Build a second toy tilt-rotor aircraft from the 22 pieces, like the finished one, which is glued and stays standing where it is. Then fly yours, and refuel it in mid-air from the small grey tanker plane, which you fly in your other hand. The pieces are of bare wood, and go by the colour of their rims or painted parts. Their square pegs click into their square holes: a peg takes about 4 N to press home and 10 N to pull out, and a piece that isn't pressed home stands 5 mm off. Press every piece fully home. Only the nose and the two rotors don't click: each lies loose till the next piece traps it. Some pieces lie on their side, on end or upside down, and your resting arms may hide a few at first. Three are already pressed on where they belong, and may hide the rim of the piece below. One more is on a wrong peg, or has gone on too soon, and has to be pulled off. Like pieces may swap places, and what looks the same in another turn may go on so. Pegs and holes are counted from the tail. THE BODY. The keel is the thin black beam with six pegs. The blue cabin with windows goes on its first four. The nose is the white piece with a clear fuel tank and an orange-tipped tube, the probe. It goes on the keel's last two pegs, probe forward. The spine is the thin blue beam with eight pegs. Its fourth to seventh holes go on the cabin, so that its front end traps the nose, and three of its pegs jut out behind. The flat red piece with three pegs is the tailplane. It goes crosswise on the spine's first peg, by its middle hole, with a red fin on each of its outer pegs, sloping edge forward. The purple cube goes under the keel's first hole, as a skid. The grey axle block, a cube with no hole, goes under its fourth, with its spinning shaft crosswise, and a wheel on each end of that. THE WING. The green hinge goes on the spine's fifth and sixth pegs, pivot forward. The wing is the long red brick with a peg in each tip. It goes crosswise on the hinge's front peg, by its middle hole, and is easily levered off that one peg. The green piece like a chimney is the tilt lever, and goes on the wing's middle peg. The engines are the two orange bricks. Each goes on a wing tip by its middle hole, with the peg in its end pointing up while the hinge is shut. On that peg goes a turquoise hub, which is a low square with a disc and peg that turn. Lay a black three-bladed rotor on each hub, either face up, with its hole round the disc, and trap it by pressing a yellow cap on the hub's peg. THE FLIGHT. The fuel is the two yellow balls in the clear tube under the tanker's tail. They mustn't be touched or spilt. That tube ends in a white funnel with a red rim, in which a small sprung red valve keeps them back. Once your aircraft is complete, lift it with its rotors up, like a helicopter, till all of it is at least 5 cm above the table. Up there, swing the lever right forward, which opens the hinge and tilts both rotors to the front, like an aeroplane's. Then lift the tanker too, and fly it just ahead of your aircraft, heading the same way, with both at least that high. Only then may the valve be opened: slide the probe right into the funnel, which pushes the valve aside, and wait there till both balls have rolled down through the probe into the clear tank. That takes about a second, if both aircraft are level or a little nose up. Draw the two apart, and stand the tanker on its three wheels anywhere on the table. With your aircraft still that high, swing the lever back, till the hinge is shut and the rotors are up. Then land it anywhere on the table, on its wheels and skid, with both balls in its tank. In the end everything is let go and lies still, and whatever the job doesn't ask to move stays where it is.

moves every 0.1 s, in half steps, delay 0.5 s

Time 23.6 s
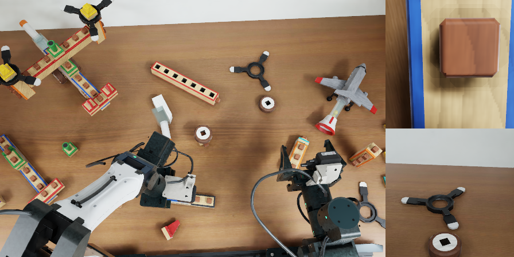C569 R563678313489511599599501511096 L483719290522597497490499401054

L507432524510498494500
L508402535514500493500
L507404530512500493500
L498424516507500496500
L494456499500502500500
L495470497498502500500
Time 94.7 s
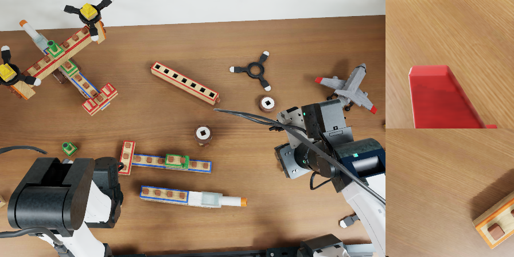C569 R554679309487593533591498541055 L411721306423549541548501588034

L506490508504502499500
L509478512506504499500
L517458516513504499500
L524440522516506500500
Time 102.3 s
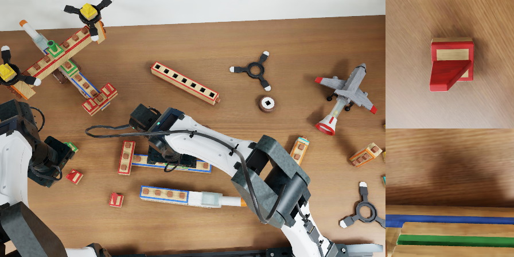C569 R487717313500600500599500490085 L414701305501600499548500588055

R502500500500502500460
R504500499500502500460
R502500500500502500460
R502500499500502500460
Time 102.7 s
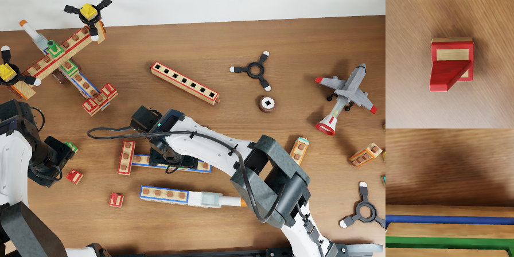C569 R487717313500600500600500490085 L414701305501600499548500588055

hold
hold
hold
hold
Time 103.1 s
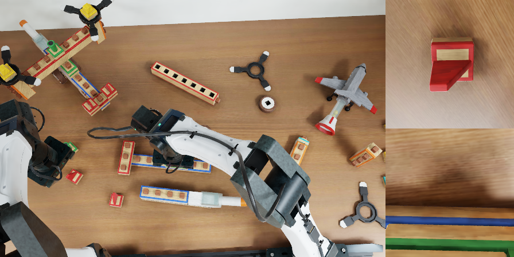C569 R487718313500600500600500490063 L414701305501600499548500588055

hold
R505508497497500497490 L506516493496500499500
R508518494495500495490 L512532484494502499500
R512526491494500492490 L518564475489502495500
R516534485492500490490 L522594466485500494500
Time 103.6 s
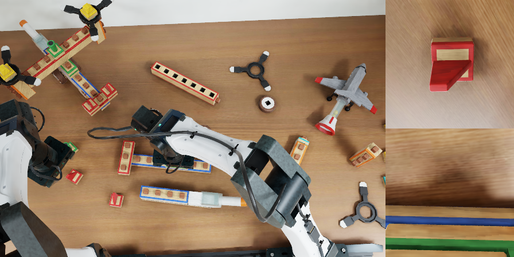C569 R487718313500600500600500490063 L414701305501600499548500588055

R516534485492500490490 L517598471489500495500
R515534487492500490490 L513586480492498498500
R516534485492500490490 L507566489498498500500
R515534487492500492490 L507556489
R515534487492500492490 L510548486496498499500
R516534485492500490490 L510542486498500500500
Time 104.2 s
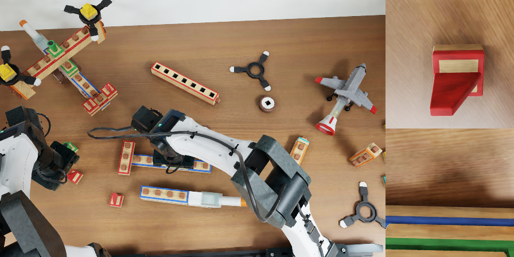C569 R487718313500600500600500490063 L415710303502600497548502588055

R516534485492500490490 L506530491500500500500
R516534485492500490490 L505520497501500502500
R515534487492500490490 L507514496
R515534487492500492490 L509512488
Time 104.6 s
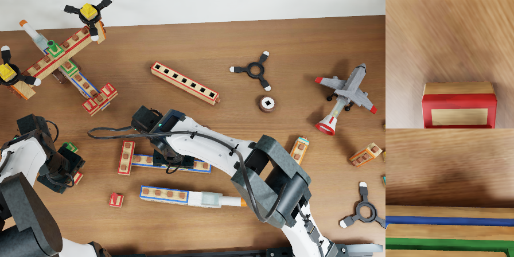C569 R487718313500600500600500490063 L415721304502600498548501588055

R515534487492500492490 L510514484
R516534485492500490490 L510512484
R516534485492500490490 L510512484
R516534485492500490490 L510514484
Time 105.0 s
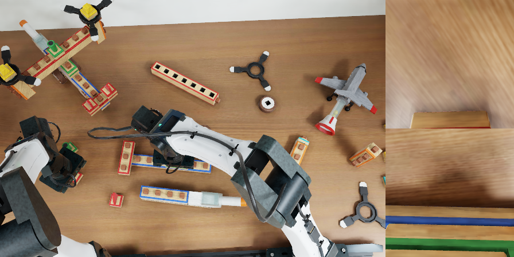C569 R487718313500600500600500490063 L414723306500600501548499588055

R515534487492500490490 L507510487
R516534485492500490490 L504506493
R515534487492500492490 L503502497
R516534485492500490490
R516534485492500490490
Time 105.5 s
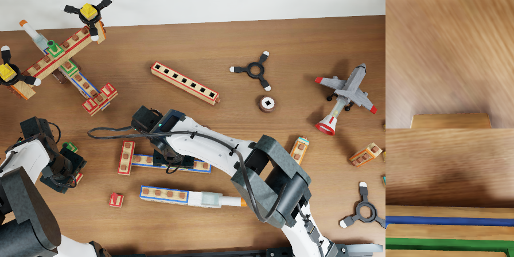C569 R487718313500600500600500490063 L414724305500600500548500588055

R516534485492500490490
R516534485492500490490
R516534485492500490490 L500500500500500500460
R515534487492500490490 L500500498500500500460
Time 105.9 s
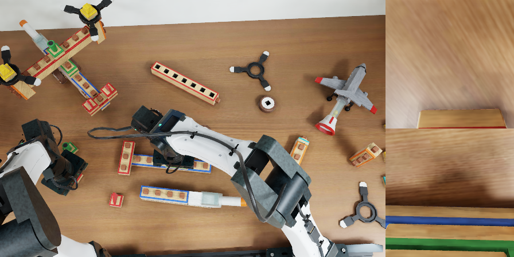C569 R487718313500600500600500490063 L415724304501600499548500588055

R516534485492500490490 L501502496498500501466
R515534487492500492490 L501502496498500500469
R515534487492500490490 L499500496498500500469
R516534485492500490490 L501500496498500500469
R515534487492500490490
R516534485492500490490
